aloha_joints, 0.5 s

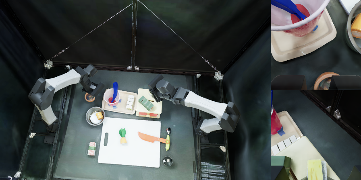R joints -38 80 60 -28 8 9, 190 -159 136, 46 51 -73, 74 -67 0, 33. L joints 59 102 67 -53 25 84, 228 241 30, -23 -35 -91, -84 53 1, 8. Camera -266 -26 1324, 38 -1 -93, 3 -100 2
[1.030, 1.776, 1.166, -0.920, 0.430, 1.461, 0.10, -0.669, 1.389, 1.049, -0.494, 0.146, 0.163, 0.45]

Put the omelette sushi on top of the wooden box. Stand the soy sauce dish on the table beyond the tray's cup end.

[1.030, 1.777, 1.166, -0.915, 0.438, 1.466, 0.00, -0.669, 1.390, 1.048, -0.493, 0.144, 0.163, 0.29]
